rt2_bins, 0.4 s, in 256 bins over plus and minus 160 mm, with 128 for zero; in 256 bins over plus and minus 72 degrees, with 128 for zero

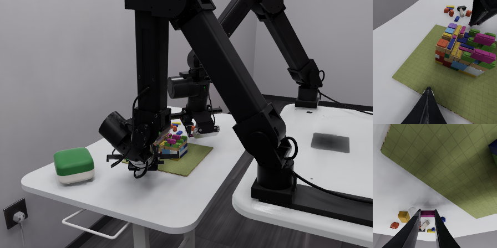R 309 -69 23, 21 -22 -95, 71 70 -1, 22. L 346 155 16, 34 -75 -57, -91 -42 0, 0. Camera -72 841 409, 38 -86 -34, -91 -40 0

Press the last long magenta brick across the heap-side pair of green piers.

0 129 149 149 162 157 111 203 128 128 128 128 128 128 255
